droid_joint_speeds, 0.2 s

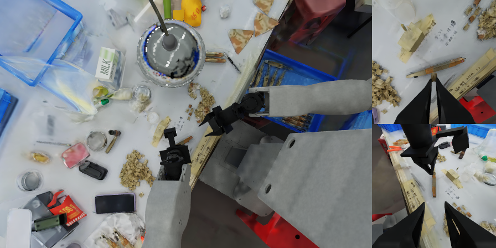R joints 26 -25 24 116 7 -22 30, 318 -14 96, 43 70 -57, 86 -51 1, 42. L joints 45 51 -93 -111 79 49 -30, 376 112 58, 14 -16 -98, -75 -66 0, 10. Camera 358 54 868, 4 -7 -100, -87 -49 0

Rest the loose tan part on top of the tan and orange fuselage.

[0.00, 0.00, 0.00, 0.00, 0.00, 0.00, 0.00, 0.52, 0.01, -0.05, -0.01, 0.09, -0.04, -0.02, 0.06, 0.95]
